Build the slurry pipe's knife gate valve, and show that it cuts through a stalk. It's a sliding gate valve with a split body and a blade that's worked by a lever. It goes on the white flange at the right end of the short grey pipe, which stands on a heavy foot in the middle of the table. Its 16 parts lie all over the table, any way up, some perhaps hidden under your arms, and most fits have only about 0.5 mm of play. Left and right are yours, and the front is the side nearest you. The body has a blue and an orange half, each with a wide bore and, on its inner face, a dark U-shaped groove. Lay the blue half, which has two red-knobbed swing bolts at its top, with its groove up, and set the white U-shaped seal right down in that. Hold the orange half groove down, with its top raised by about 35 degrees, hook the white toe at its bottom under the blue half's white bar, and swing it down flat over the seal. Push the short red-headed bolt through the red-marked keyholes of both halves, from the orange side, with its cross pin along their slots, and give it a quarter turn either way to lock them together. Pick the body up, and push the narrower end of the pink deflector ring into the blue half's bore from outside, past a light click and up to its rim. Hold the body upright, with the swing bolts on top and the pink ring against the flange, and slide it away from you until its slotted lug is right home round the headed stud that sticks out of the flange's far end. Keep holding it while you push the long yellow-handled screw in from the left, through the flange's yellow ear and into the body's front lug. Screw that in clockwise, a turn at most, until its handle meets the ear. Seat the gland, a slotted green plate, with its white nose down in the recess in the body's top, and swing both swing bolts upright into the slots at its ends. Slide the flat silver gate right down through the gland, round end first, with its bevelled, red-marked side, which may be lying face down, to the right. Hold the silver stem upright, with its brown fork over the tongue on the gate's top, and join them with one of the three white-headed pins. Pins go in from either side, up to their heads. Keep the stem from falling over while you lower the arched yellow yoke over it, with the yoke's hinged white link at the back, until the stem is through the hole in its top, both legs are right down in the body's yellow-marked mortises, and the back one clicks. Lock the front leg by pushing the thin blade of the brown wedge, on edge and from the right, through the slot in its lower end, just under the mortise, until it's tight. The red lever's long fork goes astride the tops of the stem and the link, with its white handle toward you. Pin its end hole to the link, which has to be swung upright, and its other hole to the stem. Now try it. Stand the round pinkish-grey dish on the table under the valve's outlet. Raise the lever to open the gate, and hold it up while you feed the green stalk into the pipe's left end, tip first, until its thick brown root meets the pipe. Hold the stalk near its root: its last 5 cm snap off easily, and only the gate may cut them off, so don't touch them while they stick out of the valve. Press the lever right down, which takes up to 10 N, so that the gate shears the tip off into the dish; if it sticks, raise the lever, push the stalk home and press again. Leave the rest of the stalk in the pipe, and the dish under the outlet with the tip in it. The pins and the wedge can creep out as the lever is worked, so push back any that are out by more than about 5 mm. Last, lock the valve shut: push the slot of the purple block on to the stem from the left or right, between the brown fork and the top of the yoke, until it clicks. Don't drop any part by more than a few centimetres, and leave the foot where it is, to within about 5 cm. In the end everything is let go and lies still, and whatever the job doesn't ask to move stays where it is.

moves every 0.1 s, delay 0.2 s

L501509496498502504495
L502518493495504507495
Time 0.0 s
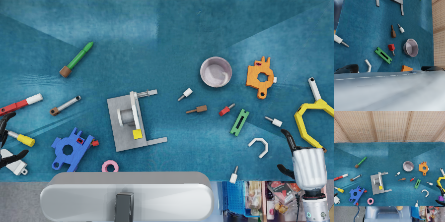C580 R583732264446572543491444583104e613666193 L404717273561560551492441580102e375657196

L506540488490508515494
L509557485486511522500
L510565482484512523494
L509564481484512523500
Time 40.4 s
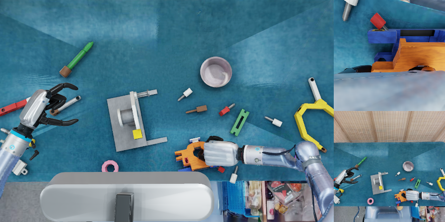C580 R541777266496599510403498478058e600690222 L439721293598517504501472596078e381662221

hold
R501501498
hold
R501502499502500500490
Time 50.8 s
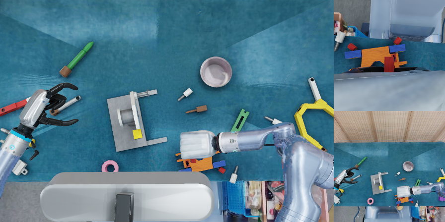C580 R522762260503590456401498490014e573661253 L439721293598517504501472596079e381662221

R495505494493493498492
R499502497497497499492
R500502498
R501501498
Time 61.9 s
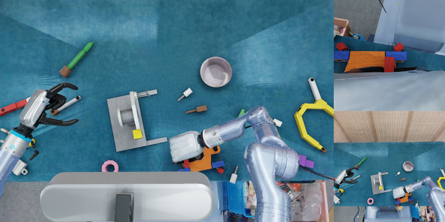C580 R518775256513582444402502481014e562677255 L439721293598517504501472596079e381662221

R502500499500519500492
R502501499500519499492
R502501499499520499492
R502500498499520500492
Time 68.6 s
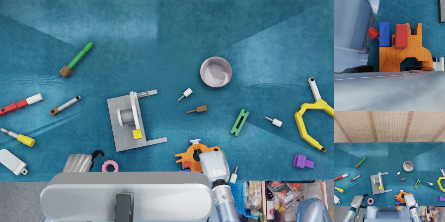C580 R532780252460591492480500598054e593703216 L447776250567574496506500600080e383690206

R499500500500501500466
R499500500500501500471
R499500500500500500471
R499500500500500500471
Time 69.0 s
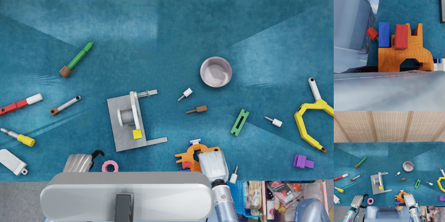C580 R531780252460591492480500598035e592704216 L447776250567574496506500600080e383690206

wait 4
L504504499
L508508499
L506506499
L505505500
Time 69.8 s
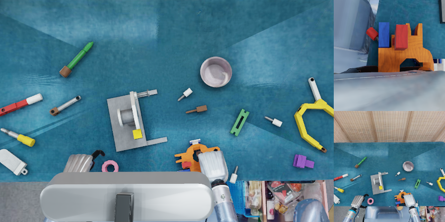C580 R531780252460591492481500598035e592705216 L448778250567575496506500600080e383691206

L506506501
L507506500
L504503500
L503503500
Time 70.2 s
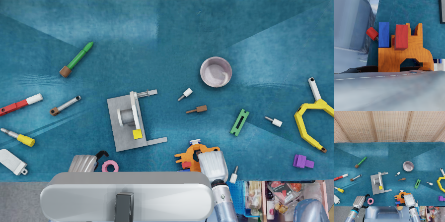C580 R531780252460591492481500598035e592705216 L450780250567574496506500600080e385695206

L504504500500499500500
L505505500
L506505500
L503503501500500499460
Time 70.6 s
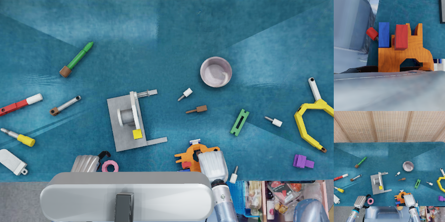C580 R531780252460591492481500598035e592705216 L452782249567574496506500600080e386697206

L501500501500500499460
L500499501500500500460
L501499501500500500460
L500499500500500500460
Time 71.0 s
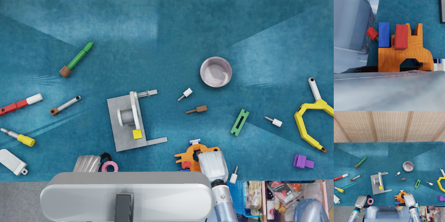C580 R531780252460591492481500598035e592705216 L453783249567574497505500600054e387698205

L500499500500501500460
hold
hold
hold
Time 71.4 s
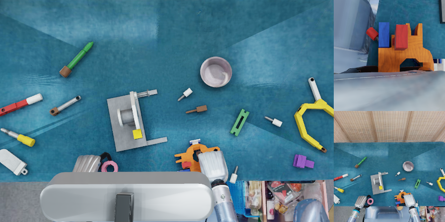C580 R531780252460591492481500598035e592705216 L453783250567574497505500600054e387698206

hold
R500494500 L501495500
R500489500 L500489500
R500485501 L499487500
R500484502 L498487501
R499485503498500505490 L498492501
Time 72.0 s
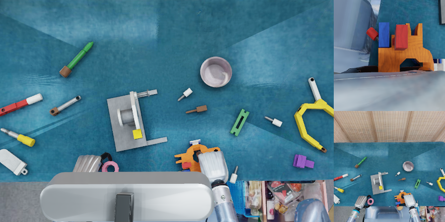C580 R531778251461592492480500598035e593703216 L453780249567574496506500600054e386697206

R498487504495500509490 L498498501
R498480507489500516490 L501499502497498497490
R495472509484501524490 L505497502494496493490
R496469513483502524490 L512494504486493486490
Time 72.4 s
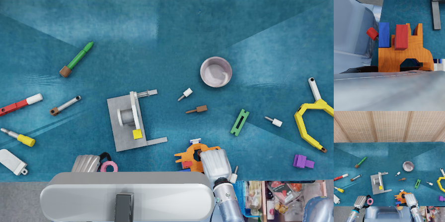C580 R530773252451586486481505598035e597696219 L453777249568573496505501600054e385694207

R496472512481503523490 L517492506480490480490
R496475514479506521490 L519490508478488480490
R499479516479508518490 L519490506477487481490
R497481517478510516490 L521490505476485482490
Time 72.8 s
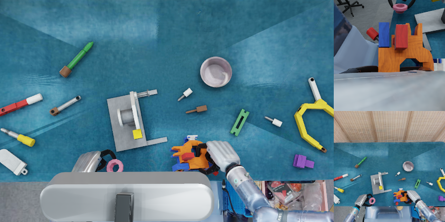C580 R528762256423557470483526595035e605671223 L459774251583554491496522597054e384689212

R496482517476511514490 L520491505476484484490
R493480516475511512490 L521491505476482485490
R491478514474511512490 L520491505476481486490
R488478510472509510490 L520490504476480488490
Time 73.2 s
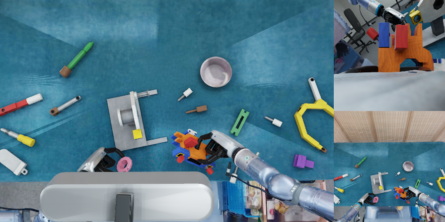C580 R526754262408526470489555583035e603657227 L467770253596529498485556582054e385683222

R486478507471508509490 L520490503476480489490
R483481506471508506490 L519490501476479489490
R482486506470508504490 L517490500477478489490
R479492506471508501490 L515490500477478490490
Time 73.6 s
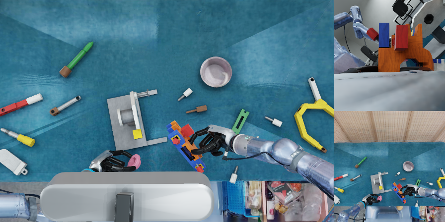C580 R520745266402501480489582556035e592648238 L475767255597514520478583551054e389678232

R478496506470509498490 L514489499477478489490
R481500505475508496490 L512488500478477489490
R484502505479507495490 L511488500478477489490
R490502504486505496490 L511487502478477490490
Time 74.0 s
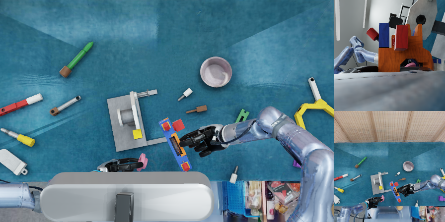C580 R511742269400495496494598518035e576646249 L481762254588510547481597514054e392674237

R493501502492502498490 L510486505478477490490
R498500501496501499490 L511485511478477490490
L512485515478475491490
L513485518481478493490
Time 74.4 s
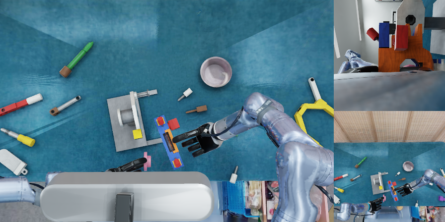C580 R508743271400500503500600500035e568649253 L485757255570517569497598478054e394670239

L513487517484482494490
L508491515489487496490
L506494510493492498490
L502498505497496500490
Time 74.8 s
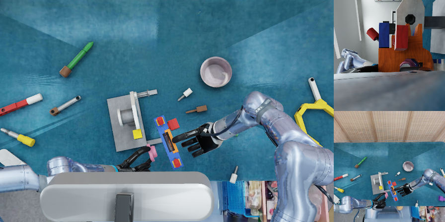C580 R508743271400500503500600500035e567649253 L490752262551531580516589456054e397666243

L501499501
hold
hold
hold
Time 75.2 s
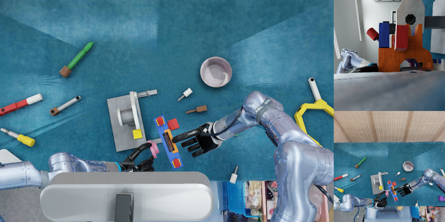C580 R507743271400500503500600500035e567649253 L491751264547534582519587454054e398665243

hold
L501501500499501499490
hold
L502501501
L505500501
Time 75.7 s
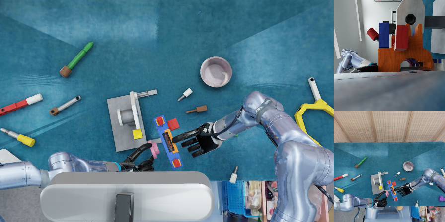C580 R507743271400500503500600499035e567649253 L491751264548533581519587453054e398666243

L507500502
L507500502
L507499502
L507499502
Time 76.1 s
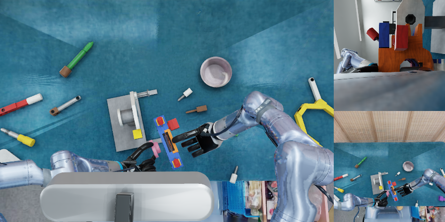C580 R507743271400500503500600500035e567649253 L492752264547534581519586453054e399666244

L507500503
L507500502
L507499502
L507499502
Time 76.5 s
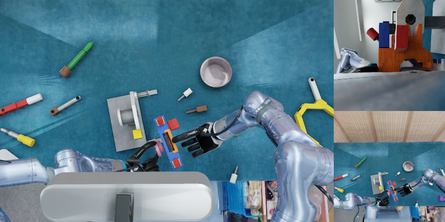C580 R507743271400500503500600500035e567649253 L494752265547534581519586453054e400667246

L507500502
L506500502
L505500502
L504499502
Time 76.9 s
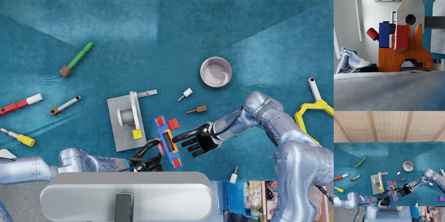C580 R508743271400500503500600500035e567649253 L497751266547534581519586453054e402667247

L504499501
L504500501
L504500501
L504499501
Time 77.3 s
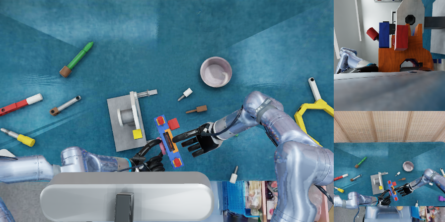C580 R508743271400500503500600500035e567649253 L498751266547534581519586453054e403667248

L503499501
hold
hold
hold
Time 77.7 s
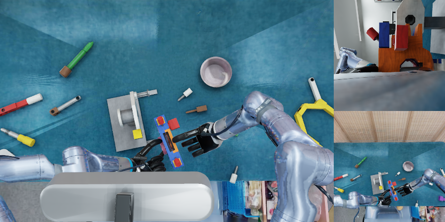C580 R508743271400500503500600500035e567649253 L498751267547534581519586453054e404668248

hold
hold
hold
hold
L501499500500500499532
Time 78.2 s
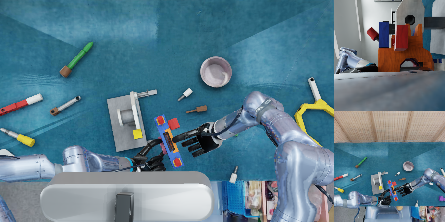C580 R508743271400500503500600500035e567649253 L498752267548534581519586453054e404668248

L501499500500500499532
L501499500500500499524
L502498501501500499506
L502498501
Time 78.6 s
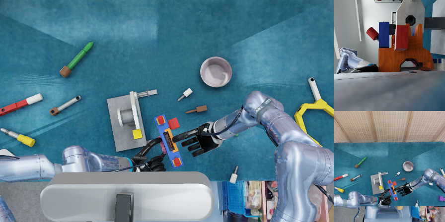C580 R508743271400500503500600500035e567649253 L498752266548535581519586452072e404668248

L502498501
L502498501
L500499501
L499499500
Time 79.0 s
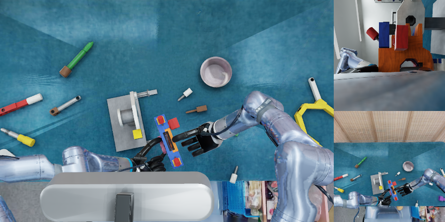C580 R508743271400500503500600500035e567649253 L498752266547534581519586452073e404668248

hold
hold
hold
hold
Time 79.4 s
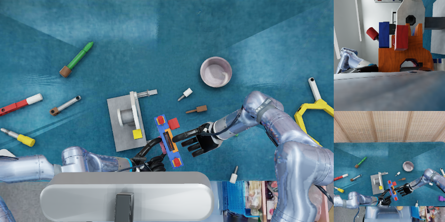C580 R508743271400500503500600500035e567649253 L498752266548534581519586453073e403668247

L496499500
L493500499
L492501499
L492501500499500500496
R501501502 L491502499
R501501502 L491504500
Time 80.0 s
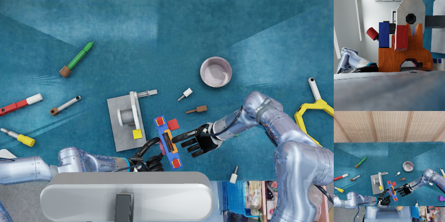C580 R507743270400500503500600499035e567649253 L497751266549532581520586454074e401668246

L494504499499499502461
L496503498499499502461
L498502498500500501485
L499501500500500500505
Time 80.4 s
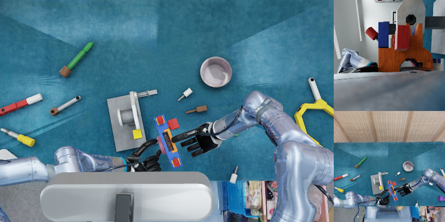C580 R507743271400500503500600500035e567649253 L495751267548533581520586453043e400668245

L497503498
L497503498
hold
hold
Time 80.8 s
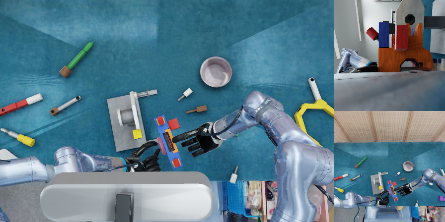C580 R508743271400500503500600500035e567649253 L495751267548533581520586453032e400668245

L501501500
L502500500
L503500501
L504500502
L504500502
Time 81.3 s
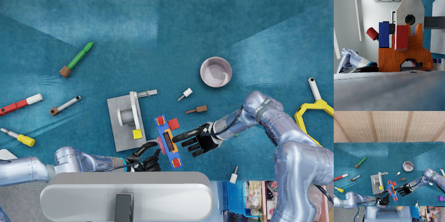C580 R508743271400500503500600500035e567649253 L495751266548533581520586453032e400668245

L503499502
L503499502
L504499502
L503499501
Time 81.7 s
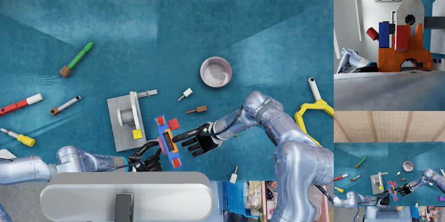C580 R508743271400500503500600500035e567649253 L496752267548533581520586453032e401668246

L502499500
L502499500
L502499500
hold
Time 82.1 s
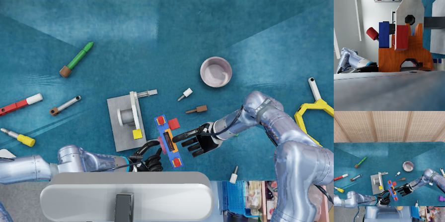C580 R508743271400500503500600500035e567649253 L496752267548534581520586453032e401669246

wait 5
L502499501
L502499502
L503499502
L503498502
R499499499 L503498501
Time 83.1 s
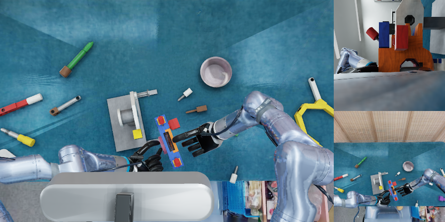C580 R508743271400500503500600500035e567649253 L497752267548534581519586453032e402669246

R498498499 L502498501
R498498499 L502498501
R498499499 L502498501
R498499499 L502498501
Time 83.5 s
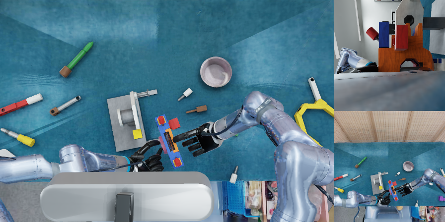C580 R508743271400501503501600500035e567649253 L497752267548534581519586453032e402669246

R498499499 L502498501
R498499499 L502498501
R498499499 L502498501
R498499499 L496498499
R498499499 L490498497
R498499499 L485498496
L483501496
L482501496498495500500
L481501496497490498500
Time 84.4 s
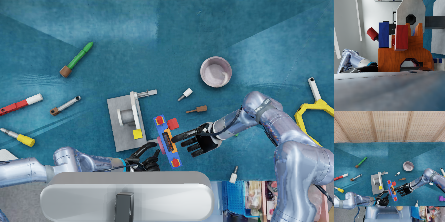C580 R507743271400500503500600499035e567649253 L494751266549532581520586453032e398669244

L469502492495481494505
L457503489492474491505
L449505487493472490505
L447506489494470489505
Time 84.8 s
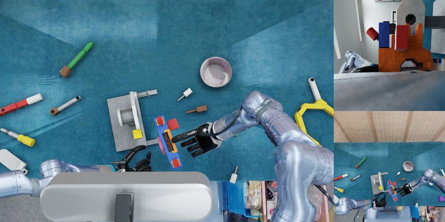C580 R507743271400500503500600499035e567649253 L485751263534535587535581453033e390669234

L445508489496470488506
L443509490497470487505
L440511492499469487506
L440511494502470488506e495505462
